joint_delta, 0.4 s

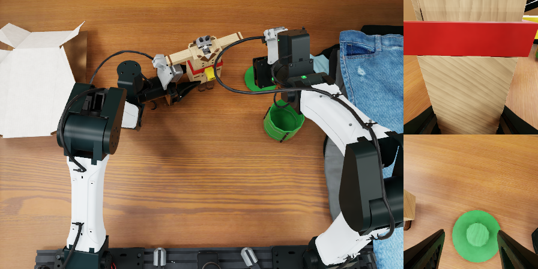R joints 12 106 68 -8 -1 -1, 478 -152 108, 67 15 -73, 22 -98 0, 54. L joints -9 143 67 64 59 10, 479 32 37, 38 -92 -10, -93 -38 0, 46. Camera 29 35 866, 32 -3 -95, -1 -100 2

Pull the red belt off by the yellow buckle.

R654371285793590538491 L500500500500500500490
